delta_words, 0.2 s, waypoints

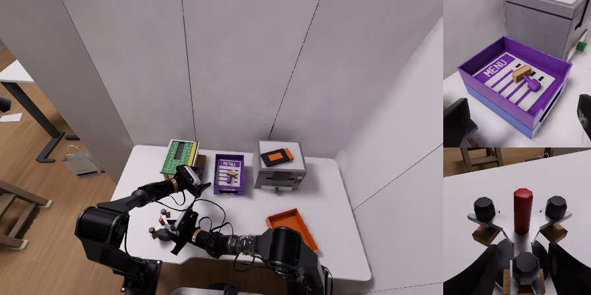R -179 856 269, -79 47 39, 42 -4 90, 42. L -70 780 456, 75 40 54, 58 0 -81, 89. Camera 972, 1 79 62, 100 -2 0

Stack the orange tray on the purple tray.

R right 13 up 3 near 7 tipright 1 open 1 L tipaway 0 open 1
